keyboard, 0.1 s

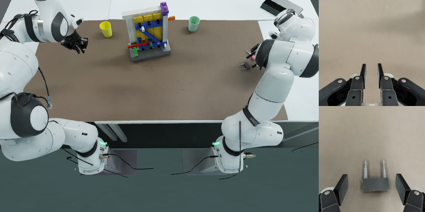R 584 983 735, -62 76 -18, -26 2 97, 73. L -426 799 674, -1 100 10, 100 0 8, 22. Camera 1034, 0 92 40, 100 0 0

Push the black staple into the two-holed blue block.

R> a1 f3 w1
